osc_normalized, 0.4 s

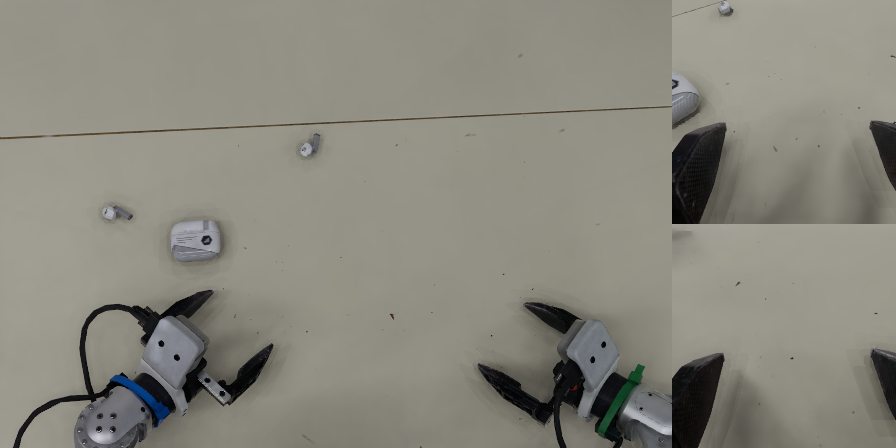R 217 -173 19, 57 73 -38, 73 -66 -17, 81. L 243 117 33, 65 -65 -39, -70 -72 5, 81. Camera 81 17 940, 28 -1 -96, -4 -100 0

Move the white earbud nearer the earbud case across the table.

[0.000, 0.000, 0.000, 0.000, 0.000, 0.000, -1.00, 0.212, -0.097, 0.140, 0.074, 0.107, 0.160, -0.11]
